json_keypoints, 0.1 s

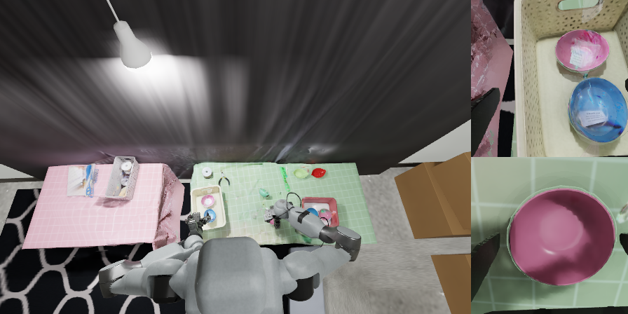R 291 -256 26, 1 1 -100, 98 18 1, 99. L 320 215 147, 64 6 -77, 10 -99 0, 100. Camera 64 -20 1560, 41 0 -91, -3 -100 -1
{"right": {"points": [290.6, -256.5, 145.9, 232.8, -266.5, 25.5, 349.9, -245.2, 26.4]}, "left": {"points": [243.4, 207.9, 239.2, 326.3, 155.9, 147.5, 314.1, 274.9, 147.1]}}

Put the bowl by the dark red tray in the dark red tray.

{"right": {"points": [291.4, -258.0, 142.8, 253.0, -264.5, 22.5, 331.4, -250.3, 23.1]}, "left": {"points": [239.9, 248.9, 279.2, 325.7, 193.7, 192.0, 317.6, 313.7, 191.0]}}
